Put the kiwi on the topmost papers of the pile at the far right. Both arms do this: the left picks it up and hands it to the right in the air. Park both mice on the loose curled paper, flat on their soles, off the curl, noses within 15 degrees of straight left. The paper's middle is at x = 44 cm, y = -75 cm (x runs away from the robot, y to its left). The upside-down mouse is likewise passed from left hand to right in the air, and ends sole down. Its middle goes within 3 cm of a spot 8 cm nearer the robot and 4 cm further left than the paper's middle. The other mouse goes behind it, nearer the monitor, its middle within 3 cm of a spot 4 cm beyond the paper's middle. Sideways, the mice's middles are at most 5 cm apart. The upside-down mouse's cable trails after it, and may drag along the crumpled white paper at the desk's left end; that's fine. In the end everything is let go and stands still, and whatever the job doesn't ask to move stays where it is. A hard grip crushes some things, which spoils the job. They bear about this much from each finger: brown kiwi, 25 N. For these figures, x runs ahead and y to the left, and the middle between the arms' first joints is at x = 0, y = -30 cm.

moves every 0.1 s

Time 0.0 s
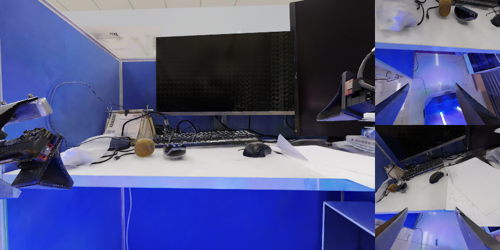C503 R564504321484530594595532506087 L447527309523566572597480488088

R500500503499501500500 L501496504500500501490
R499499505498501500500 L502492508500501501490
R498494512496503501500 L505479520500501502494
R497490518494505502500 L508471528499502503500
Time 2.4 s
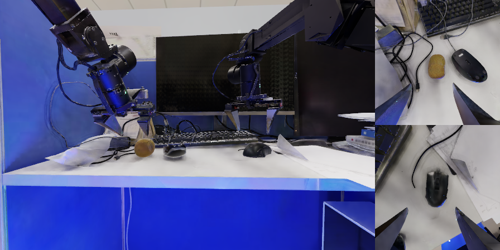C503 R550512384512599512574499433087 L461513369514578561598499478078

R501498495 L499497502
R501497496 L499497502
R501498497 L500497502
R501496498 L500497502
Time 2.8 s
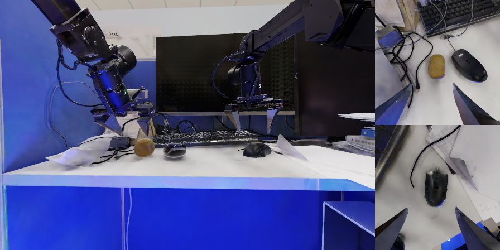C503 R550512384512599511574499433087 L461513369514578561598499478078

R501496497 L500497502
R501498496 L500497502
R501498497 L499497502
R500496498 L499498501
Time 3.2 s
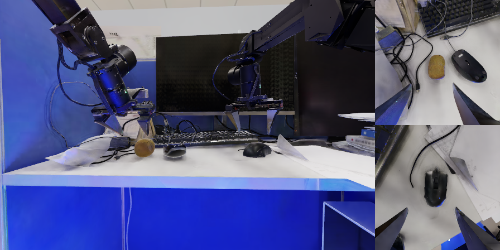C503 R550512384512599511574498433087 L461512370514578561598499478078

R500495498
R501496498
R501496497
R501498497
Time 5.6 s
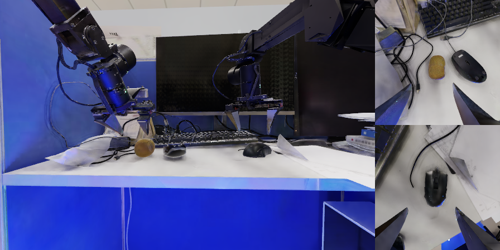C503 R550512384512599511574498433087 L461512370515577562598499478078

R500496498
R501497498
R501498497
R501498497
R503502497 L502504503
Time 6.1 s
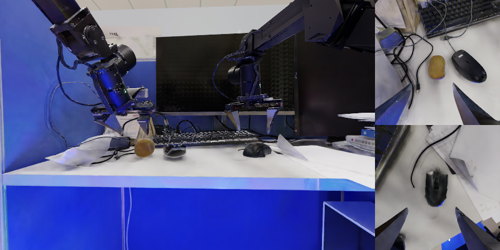C503 R550512384512599511574498433087 L461512370515577562598499478078

R504506498 L504508505
R506513501500502500500 L507517511
R507519503501503500500 L509525516
R507524504501503500500 L510527518
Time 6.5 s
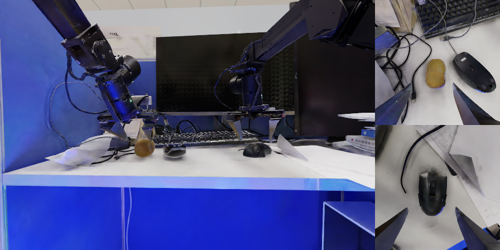C503 R552521384513599508573497431087 L463518375515577562598499478078

R506522505502502500500 L509526518
R504516505 L506520516
R503511504 L504517512
R502505502501500500495 L502511508500500501495
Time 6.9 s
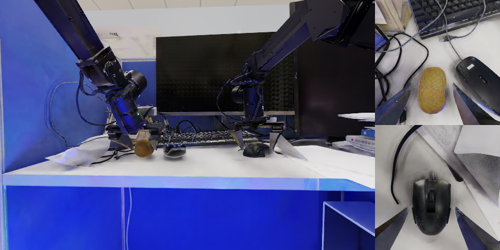C503 R553528385512599510572498430087 L465525380515577562598499478078

R502503500500500500495 L501508504499500501495
R502501499500500500490 L500505502499500501490
R501500498500500500490 L499505500499500501490
R501498498499500500490 L499505499499500501490
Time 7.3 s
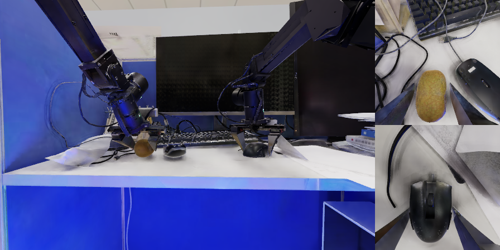C503 R554530386512599510571498430075 L466526381515577562597499478066

R501496499500500500490 L499505499499499501490
R501496498500500500490 L499505498499499501490
R500497497499500500490 L499504499499499501490
R500497498499500500495 L498504499499499501490
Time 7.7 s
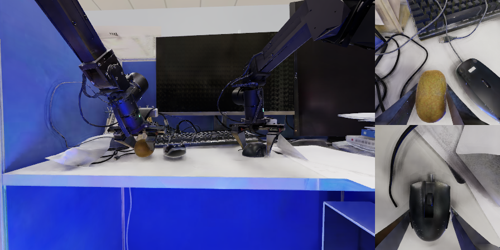C503 R554529386512599511571499430068 L466526382515577562597500477050

R501497497499500500495 L498504499499499501490
R501497497499500500495 L498505499499499501490
R501497498499500499505 L498505499499499501490
R501497497 L498505499499499501491
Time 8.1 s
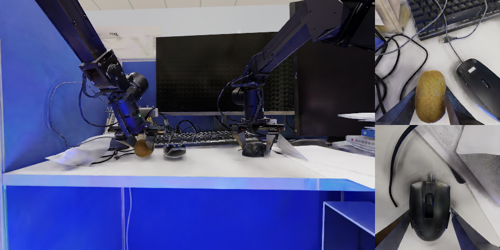C503 R554529386512599511571499430068 L466526382515577562597500477044

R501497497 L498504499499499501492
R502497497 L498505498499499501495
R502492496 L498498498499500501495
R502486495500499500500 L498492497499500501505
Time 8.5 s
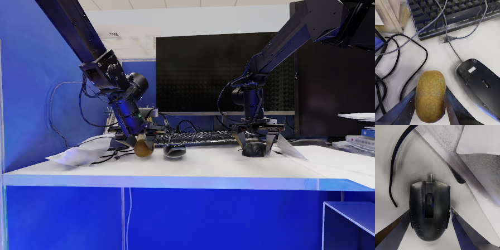C503 R554529386512599510571498430068 L465526381515577562597500477044

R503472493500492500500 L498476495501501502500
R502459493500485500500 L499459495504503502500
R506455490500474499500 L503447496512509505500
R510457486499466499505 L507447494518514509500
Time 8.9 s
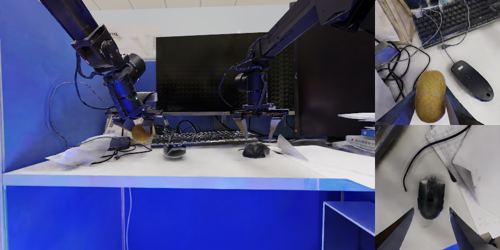C503 R555517384509599513585499447063 L465512379516573566596506471044

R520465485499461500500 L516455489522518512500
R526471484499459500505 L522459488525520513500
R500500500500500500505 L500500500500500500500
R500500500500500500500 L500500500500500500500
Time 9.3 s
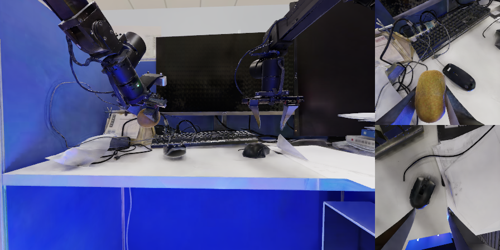C503 R562509382505599516596499472057 L471502376521563575588520458044

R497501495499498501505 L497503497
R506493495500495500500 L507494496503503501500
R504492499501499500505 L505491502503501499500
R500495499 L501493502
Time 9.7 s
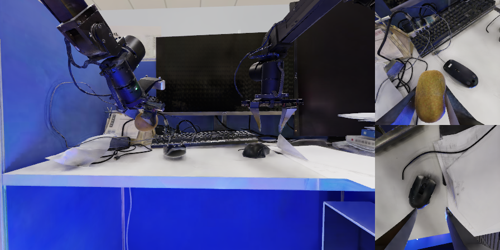C503 R562511381504599514596500473050 L469505375519566573588521458044

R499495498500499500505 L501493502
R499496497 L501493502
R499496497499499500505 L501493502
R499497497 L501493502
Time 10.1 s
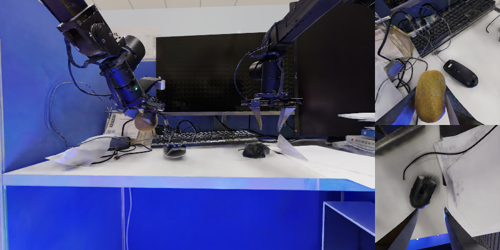C503 R562510381504599515596500473045 L469505375519565573588521458044

R499497497499499500505 L501493502
R499498497 L501495502
R499498497499499500505 L501497501
R499498497 L501498501
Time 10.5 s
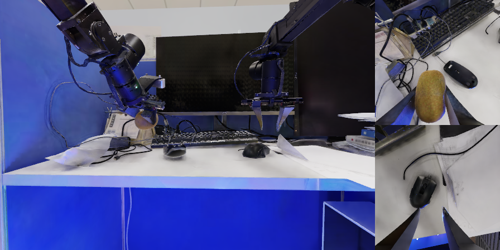C503 R562510381504599515596500474039 L469504375519565574589521458044

R499498497499499500505 L501498501
R499498497 L501498501
R499498497499500500505 L501498501
R499498497
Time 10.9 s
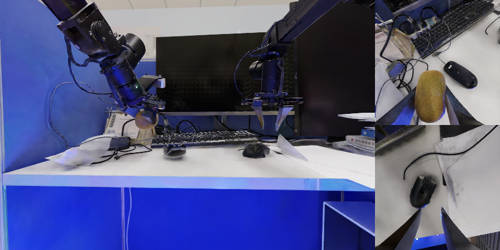C503 R562510381504599515596500474034 L470504375519564574589521458044

R499499497
R499499497
R499499497
R496495496499504500540
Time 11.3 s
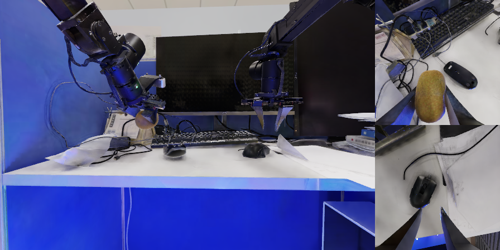C503 R561510381504599515596500473039 L470503375519564574589521459044

R493492495498508501540
R486490496496518501540
R481492496494525502523
R481499494494525502510
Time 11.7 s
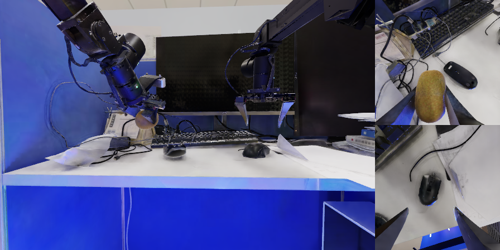C503 R555507382505599511589501454086 L470503375519564574589521459044

R485504493494521501500
R493503495496514500500
R498501495497507500500
R501498497499503500500
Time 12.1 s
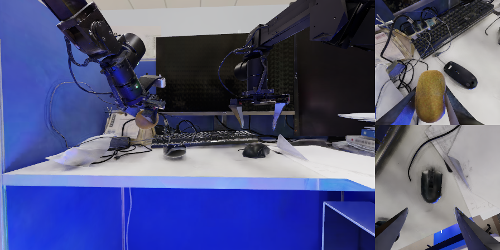C503 R552508381506600506581499441087 L470503375519564574589521459044

R501498498
R501499497
R501498498
R501496499
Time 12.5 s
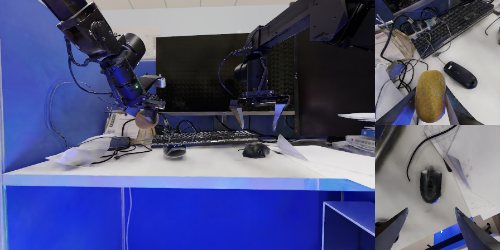C503 R552509381506600505580499440087 L470503375520564574589521459044

R501495499
R501497498
R501496498
R501496498
R501496498
R501496498
R501496498
R501496498
R501501500
R500505502
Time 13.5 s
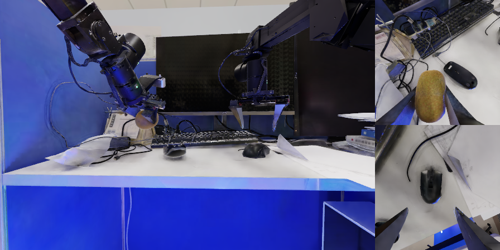C503 R552509381506600506580499440087 L470503375520564574589521459044

R500516505500502500500
R500527507
R500532507500502500500
R501531507500502500500
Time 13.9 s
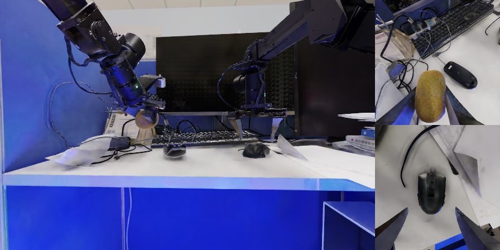C503 R552520383506600504579498439087 L470503375520564574589521459044

R501524506
R502519503
R502512501501501500493
R501506501501501500493
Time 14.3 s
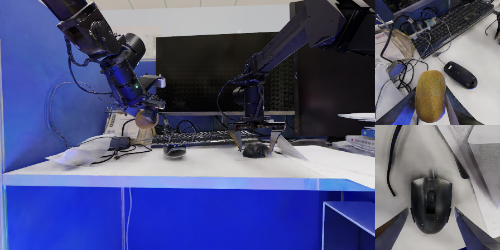C503 R552529383506600504579497439083 L470503375520564574589521459044

R501498502501501500486
R501495501501501500486
R501496500500500500486
R501497499500500500486
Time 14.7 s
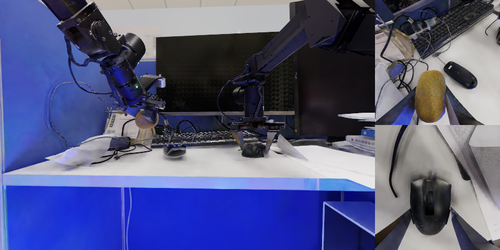C503 R551528384506600505579498438068 L470503375520564574589521459044

R501497499500500500486
R501497499500500500493
R501497499500500500493
R501497499500500500493
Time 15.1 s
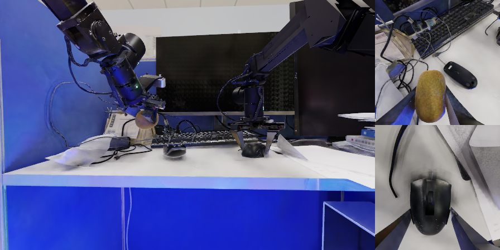C503 R551528384506600505579498438068 L470503375520564574589521459044

R501497499
R501498499
R501498499
R501497499
R501498499
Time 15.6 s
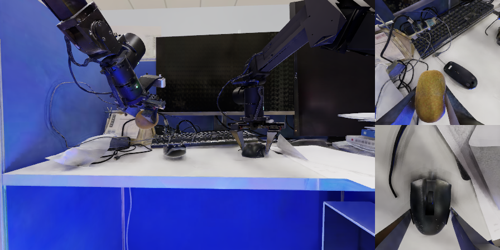C503 R552528384506600505579498438068 L470503375520564574589521459044

R501492497 L505499498503503501500
R501486496 L509497495506506503500
R502473492500492500490 L521494489513511506500
R503463490501485500490 L529492485518515509500
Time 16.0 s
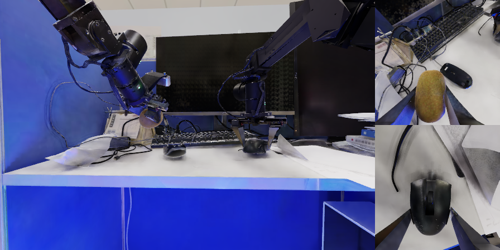C503 R552523382506600505582498443068 L475502372524557579583530453044

R507458487501474500490 L536488483523519511500
R511459485500466500490 L538486483526520512500
R520465484499462500490 L539485482527521513500
R527471484499460500490 L539484482527521513500
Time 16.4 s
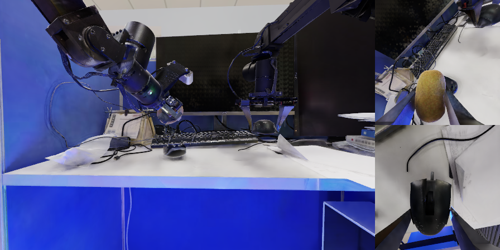C503 R558509377502600507598500479068 L490497366538536585562558447044

R534480485500459500490 L540487483526521513500
R537485486500458500490 L541489482525521513500
R538490489501458500490 L543490483526522513500
R538493490501458500490 L544490484526522513500
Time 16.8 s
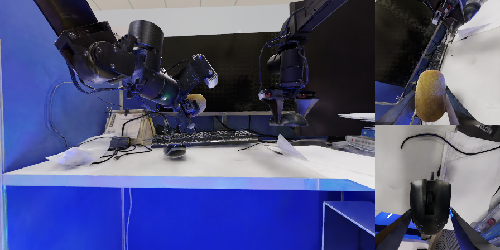C503 R573505372498600506596500528068 L505493360556518581537582456044

R538496492501458501490 L544492489526522513500
R538497492501458501490 L546491493526522513500
R539500492501458501490 L545494500526522513500
R538503492500458501490 L545497504526522513500
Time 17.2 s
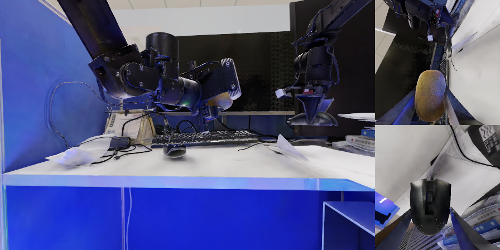C503 R590504370495600505571500570068 L523490360574505567513597478044

R536510496500458502490 L541500509522520512500
R533516498499457502490 L537501512519516510500
R526523504499458502490 L528504510511511507500
R521527507499459502490 L520508507505507505500
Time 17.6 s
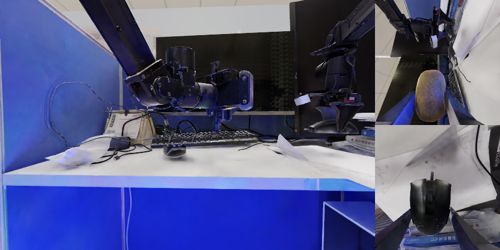C503 R603510371493600503534500594068 L534488365584501554501600497044

R512530510500467502490 L511508502501504503500
R506529511500473502490 L505507500
R502523512500484502490 L502506498
R500519510500491502490 L502505498
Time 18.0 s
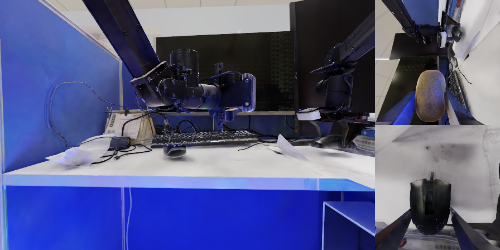C503 R608522376492600499500501600068 L537489366585501553499600499044

R499513505500496502490 L502505498
R498509503 L502505498
R497504502500500502521 L501505497
R497503501500500502521 L501506497
